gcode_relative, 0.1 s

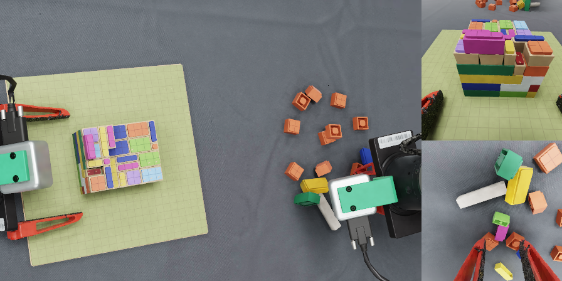R 324 -292 49, 2 -6 -100, 98 19 1, 30. L 356 58 9, 10 -93 -34, -99 -11 0, 98. Camera 303 190 704, 10 -39 -91, -5 -92 39

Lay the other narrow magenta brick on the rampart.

T1 G91 G1 X-0.4 Y0.6 Z0.6 A0.0 B0.0 C0.0 S29.4
